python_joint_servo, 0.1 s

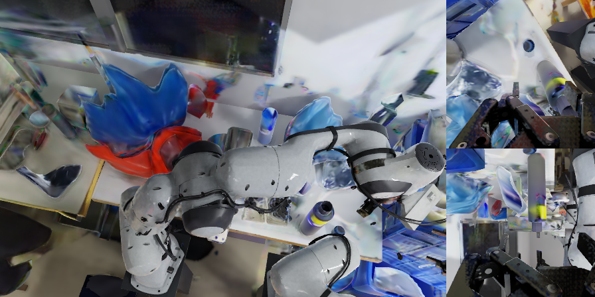R joints 35 -77 -95 -103 -14 66 -111, 154 -607 229, 25 91 -34, -97 26 0, 88. L joints -66 23 -7 -80 4 103 -132, 215 -394 302, 1 0 -100, -83 56 0, 62. Camera -178 -31 1284, 44 9 -89, 21 -98 0
right.servo_j([0.604, -1.341, -1.661, -1.790, -0.239, 1.156, -1.932])
right.gripper.move(0.088)
left.servo_j([-1.146, 0.404, -0.125, -1.398, 0.066, 1.797, -2.298])
left.gripper.move(0.062)

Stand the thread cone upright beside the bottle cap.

right.servo_j([0.570, -1.312, -1.630, -1.869, -0.239, 1.236, -1.887])
right.gripper.move(0.087)
left.servo_j([-1.123, 0.307, -0.117, -1.506, 0.062, 1.801, -2.280])
left.gripper.move(0.063)
